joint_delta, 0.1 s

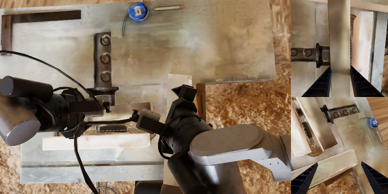R joints -96 -51 83 -131 -56 65 -50, 347 15 174, 40 38 -84, 90 -35 27, 102. L joints -47 79 -39 -112 95 76 132, 334 227 142, 0 -32 -95, -100 -9 3, 40. Camera 305 -5 873, 11 11 -99, 0 -99 -11

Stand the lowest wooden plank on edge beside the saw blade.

R528539461523475572624501 L558524519468475464539483
